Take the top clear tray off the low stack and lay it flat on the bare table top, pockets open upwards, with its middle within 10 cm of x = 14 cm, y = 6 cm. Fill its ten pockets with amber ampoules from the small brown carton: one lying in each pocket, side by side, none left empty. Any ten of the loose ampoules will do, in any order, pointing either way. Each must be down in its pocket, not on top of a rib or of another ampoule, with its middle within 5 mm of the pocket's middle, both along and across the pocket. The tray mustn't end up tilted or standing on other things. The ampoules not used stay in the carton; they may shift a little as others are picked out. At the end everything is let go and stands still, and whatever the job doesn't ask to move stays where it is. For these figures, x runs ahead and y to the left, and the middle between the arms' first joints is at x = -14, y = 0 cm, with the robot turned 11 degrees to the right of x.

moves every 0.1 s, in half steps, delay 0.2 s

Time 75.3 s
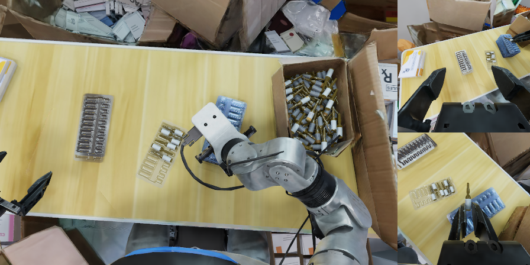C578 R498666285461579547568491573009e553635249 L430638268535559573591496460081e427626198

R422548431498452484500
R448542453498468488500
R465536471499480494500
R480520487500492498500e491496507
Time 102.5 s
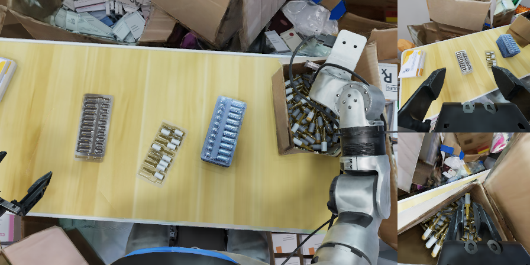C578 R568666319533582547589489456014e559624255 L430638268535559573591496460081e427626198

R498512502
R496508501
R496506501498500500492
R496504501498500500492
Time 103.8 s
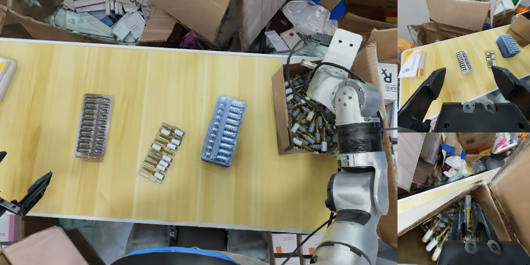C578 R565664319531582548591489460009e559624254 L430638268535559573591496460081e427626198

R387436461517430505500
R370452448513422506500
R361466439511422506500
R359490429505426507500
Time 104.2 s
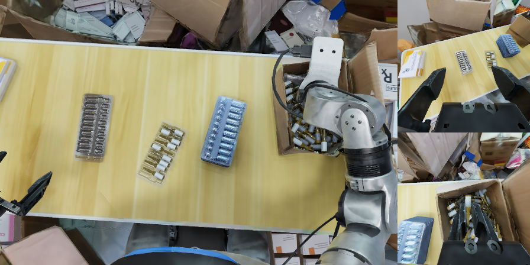C578 R549655312509578562600492496009e563626249 L430638268535559573591496460081e427626198

R360506423501428506500
R362524418497432507500
R367532416495436505500
R373544415494442501500
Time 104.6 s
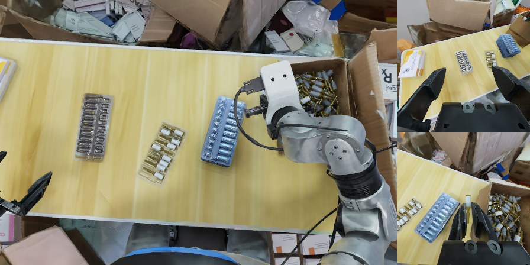C578 R521655298474576560590497543009e561630247 L430638268535559573591496460081e427626198

R379548414494446499500
R383554411491446497500e463520510
R387558411491448495500e460514514
R387558411491450493500
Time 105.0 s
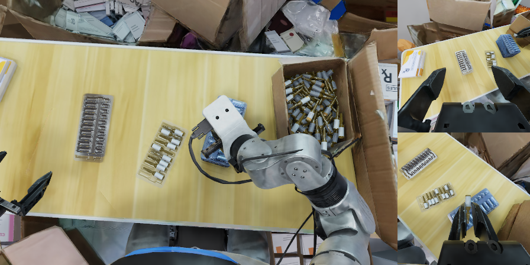C578 R501661286458577547573499568009e554635248 L430638268535559573591496460081e427626198

R384558409489450494500
R409558425491458491500
R427556437493466491500
R453548459495480495500
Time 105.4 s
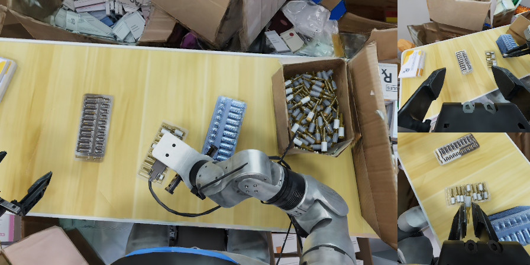C578 R482670271448580529549500587009e546637251 L430638268535559573591496460081e427626198

R465540473497488496500
R484524490
R489510494
R495502497
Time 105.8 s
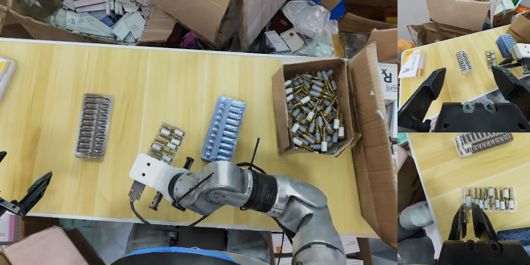C578 R476677266449583523540499592009e540638252 L430638268535559573591496460081e427626198

R495500497
R495500497
R495500497
R496500499
hold
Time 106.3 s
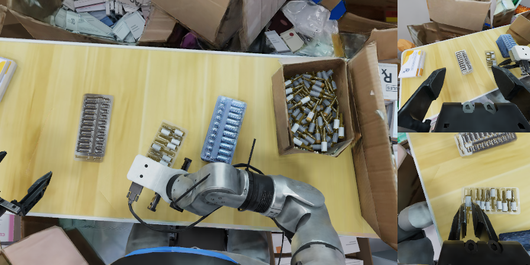C578 R475677266449583523540499592009e539638252 L430638268535559573591496460081e427626198

hold
hold
hold
R492502501
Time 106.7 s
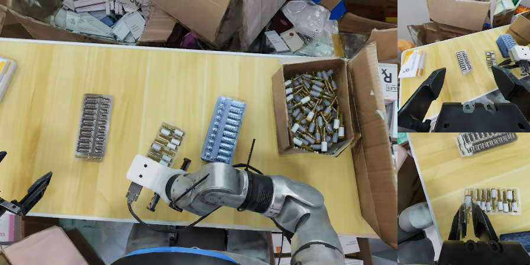C578 R475677266448583523540500592009e539638252 L430638268535559573591496460081e427626198

R483504505
R479514507
R481524509
R487526510
R491524507
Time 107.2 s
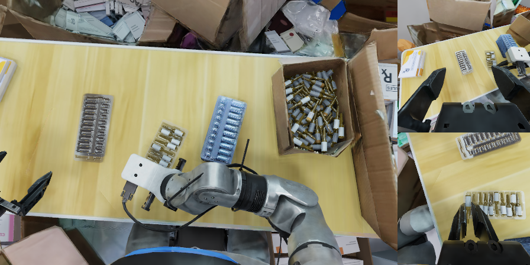C578 R472680266448583522541501591009e537638252 L430638268535559573591496460081e427626198

R495516507
R497512505
R498506502
hold
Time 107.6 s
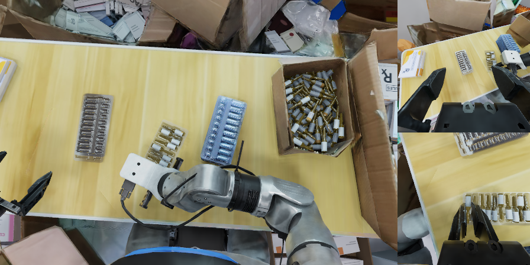C578 R471683267449583522541501591009e536638252 L430638268535559573591496460081e427626198

R498498500502498500506
R498498502502498500506
R500498502500498500505
R500498502
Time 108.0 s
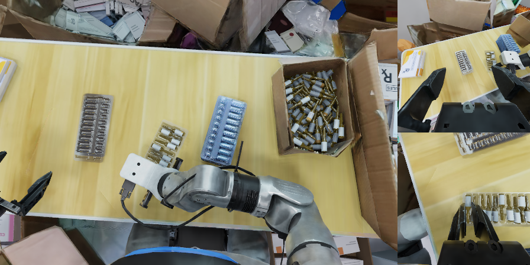C578 R471683267448583523541501591013e536638252 L430638268535559573591496460081e427626198

hold
hold
R506488501
R512476500500498502500
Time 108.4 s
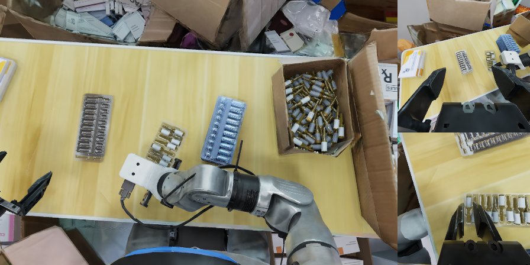C578 R471683267448583522540501592014e536638252 L430638268535559573591496460081e427626198

R540462498499490508500
R564456498498482514500
R582434495491488506500
R578410492485496496500
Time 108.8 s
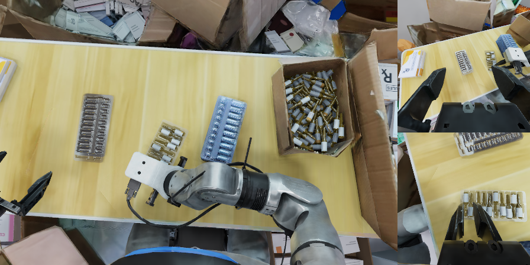C578 R481678269446582520536501593014e543635254 L430638268535559573591496460081e427626198

R545434501486504478500e490478526
R521476517490508461500
R507504517490508465500
R525514518491508469500
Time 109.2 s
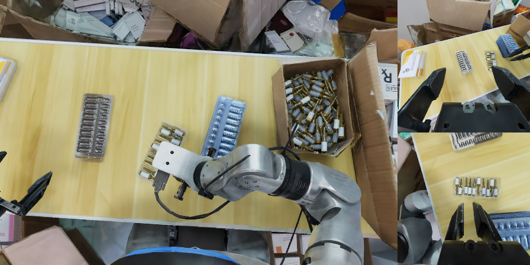C578 R486669270456588516537502593014e547630257 L430638268535559573591496460081e427626198

R524510510493506483500e501474518
R511504504497502492500e506478513
R501502494
R501502496
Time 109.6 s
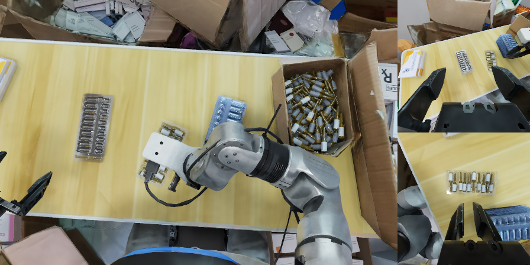C578 R489670272466593516540499592014e542628261 L430638268535559573591496460081e427626198

hold
hold
hold
hold
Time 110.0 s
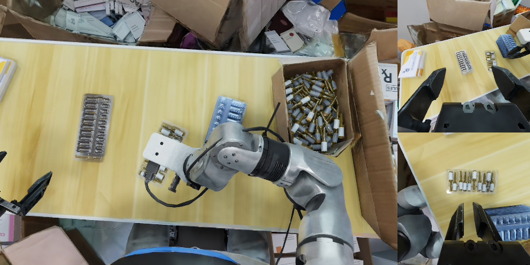C578 R489670272466593515540500592014e542627261 L430638268535559573591496460081e427626198

hold
hold
hold
hold
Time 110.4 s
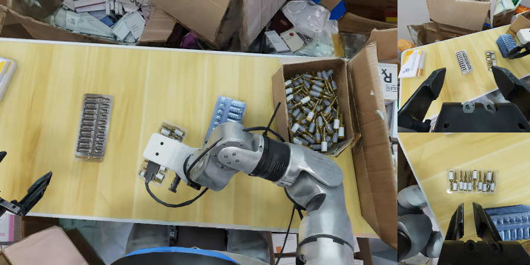C578 R489670272466593515540500592014e543627261 L430638268535559573591496460081e427626198

hold
hold
hold
hold
